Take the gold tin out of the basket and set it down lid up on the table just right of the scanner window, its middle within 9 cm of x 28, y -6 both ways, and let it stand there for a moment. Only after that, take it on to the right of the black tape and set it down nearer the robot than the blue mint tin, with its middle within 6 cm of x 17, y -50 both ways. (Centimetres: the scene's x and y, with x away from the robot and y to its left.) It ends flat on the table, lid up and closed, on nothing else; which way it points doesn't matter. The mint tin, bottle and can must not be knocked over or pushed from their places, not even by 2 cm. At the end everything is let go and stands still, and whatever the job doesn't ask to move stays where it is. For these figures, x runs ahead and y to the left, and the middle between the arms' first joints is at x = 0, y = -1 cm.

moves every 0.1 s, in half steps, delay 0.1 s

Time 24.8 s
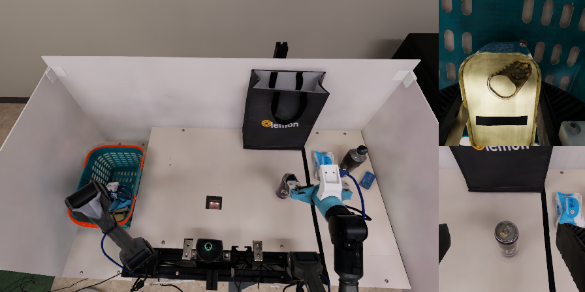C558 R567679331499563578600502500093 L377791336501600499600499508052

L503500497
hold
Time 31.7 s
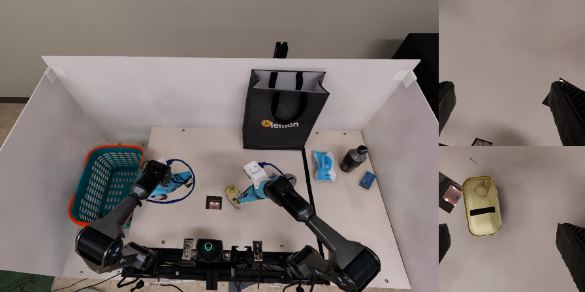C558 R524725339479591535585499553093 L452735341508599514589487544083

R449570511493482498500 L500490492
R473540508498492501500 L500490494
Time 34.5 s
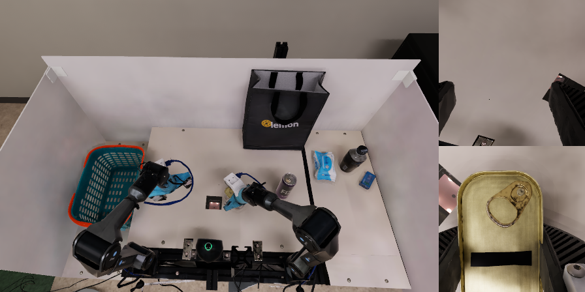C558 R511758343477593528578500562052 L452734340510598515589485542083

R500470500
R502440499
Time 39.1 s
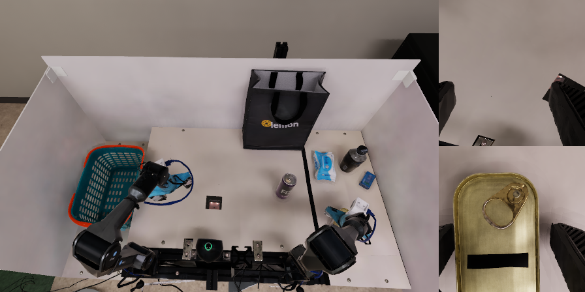C558 R621758317523593529577501436082 L452734340510598515589485542083

R496450499
R496420501
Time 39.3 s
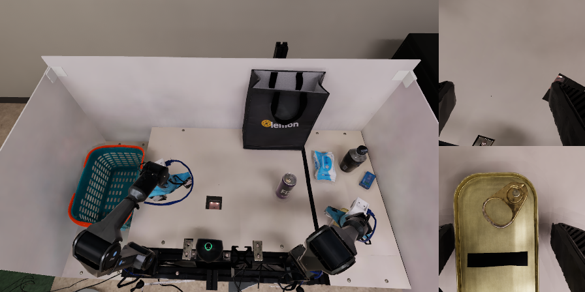C558 R621756317523593529577501436083 L452734340510598515589485542083

R496400501
R494406500
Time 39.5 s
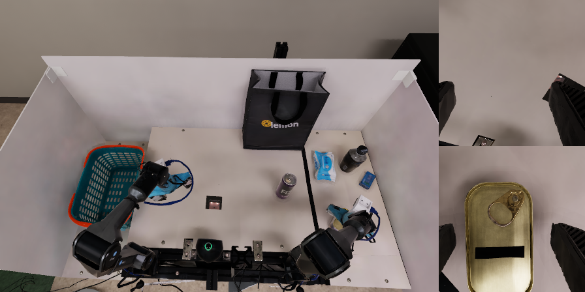C558 R621750317523593529577500436083 L452734340510598515589485542083

R491420497
R490452495
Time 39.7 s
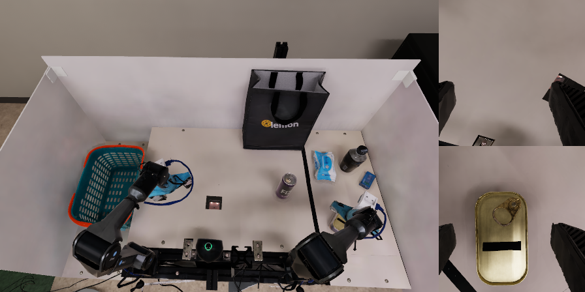C558 R622742317524593529577500436083 L452734340510598515589485542083

R491476497
R493490496
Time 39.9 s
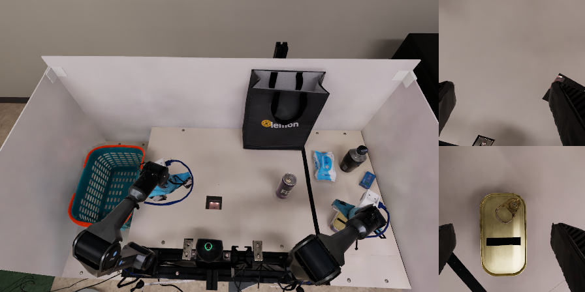C558 R621739317523593529577500436083 L452734340510598515589485542083

R495492497
R496490499
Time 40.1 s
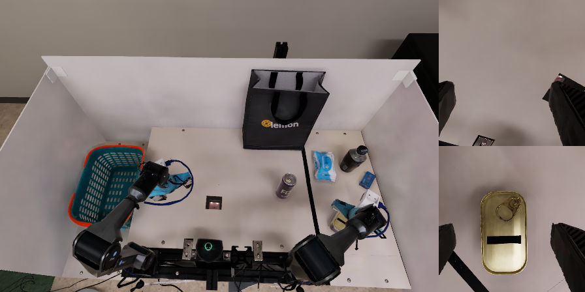C558 R621739317523593528577501436083 L452734340510598515589485542083

R496490499
R498492499
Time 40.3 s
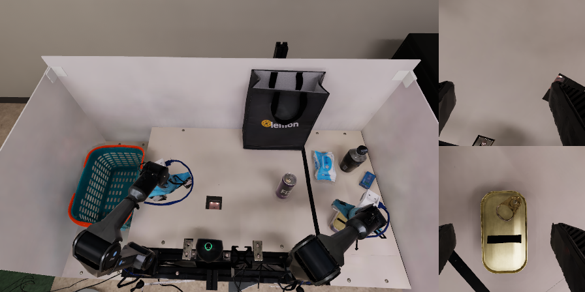C558 R621739317523593528577501436083 L452734340510598515589485542083

R498496501
hold
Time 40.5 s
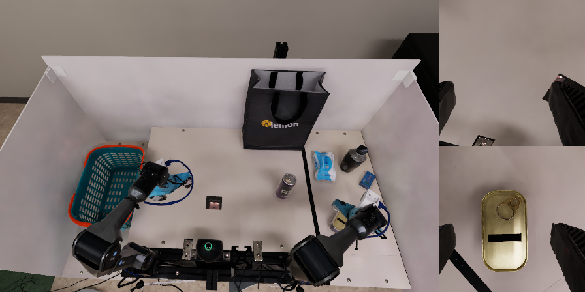C558 R620738317523593528577501436083 L452734340510598515589485542083

hold
hold
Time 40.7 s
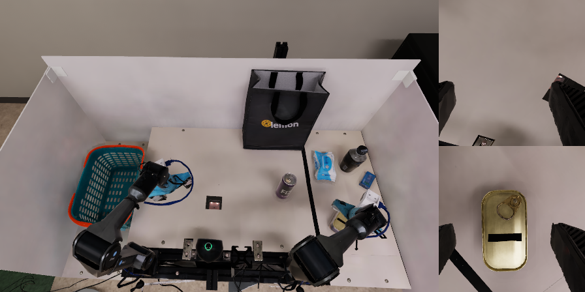C558 R620738317523593528577501436083 L452734340510598515589485542083

hold
hold
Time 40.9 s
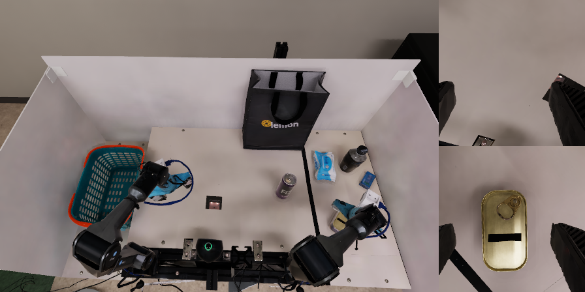C558 R620738317523593528577501436083 L452734340510598515589485542083

hold
hold
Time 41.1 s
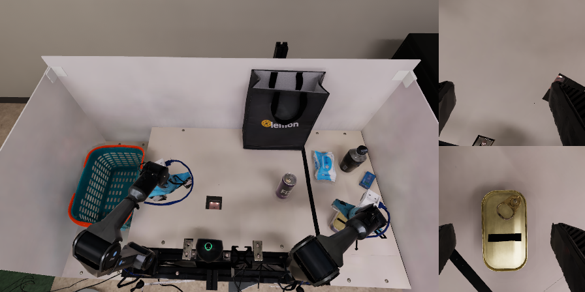C558 R620738317523593528577501436083 L452734340510598515589485542083

hold
hold
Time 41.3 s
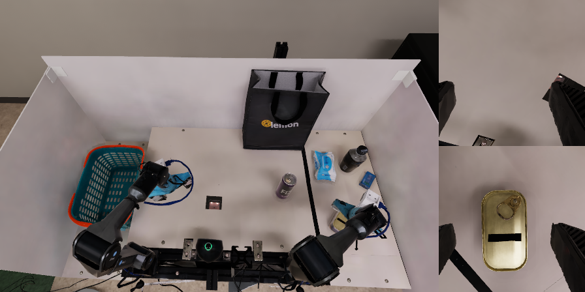C558 R620738317523593528577501436083 L452734340510598515589485542083

hold
hold
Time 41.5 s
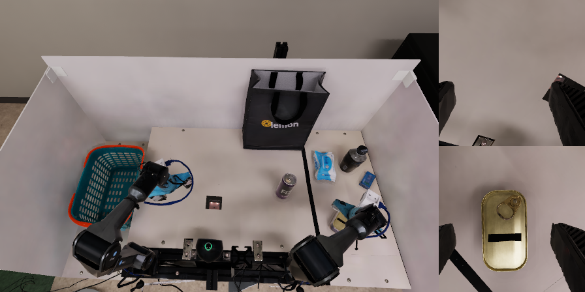C558 R620738317523593528577501436083 L452734340510598515589485542083

hold
hold
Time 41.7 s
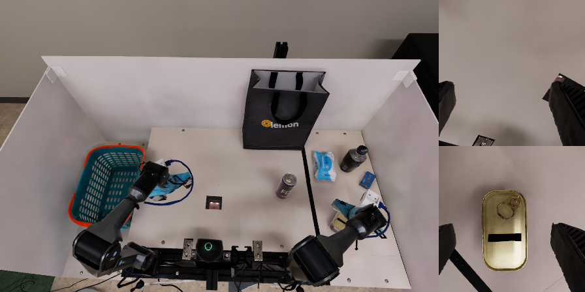C558 R620738317523593528577501436083 L452734340510598515589485542083

done
